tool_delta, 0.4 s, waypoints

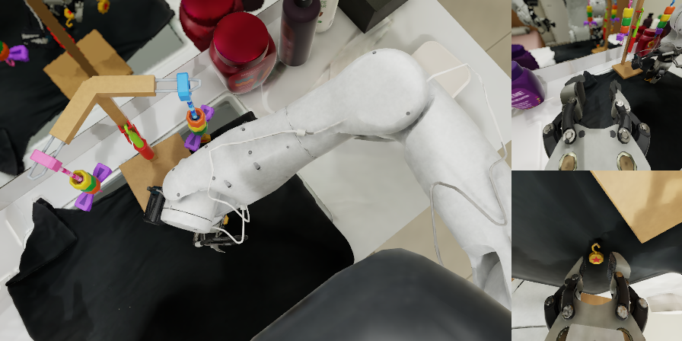R -69 965 115, 8 100 -2, 24 0 97, 42. L -333 793 -117, -12 9 99, 99 0 12, 41. Camera 980, 0 98 21, 100 0 0

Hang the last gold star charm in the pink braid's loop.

R500500502500500500458 L500500500500500500501
